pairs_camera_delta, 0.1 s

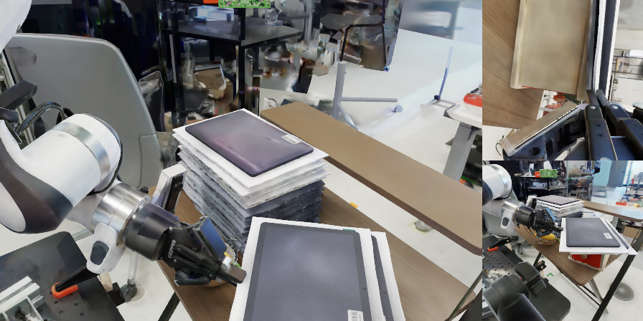R -8 168 585, 89 44 -12, 31 -78 -55, 5. Camera 572, 0 -86 -51

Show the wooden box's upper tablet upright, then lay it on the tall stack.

position x=-29 y=+5 z=-11 rotation rx=-2.5 ry=+7.1 rz=-4.9 grip=-4
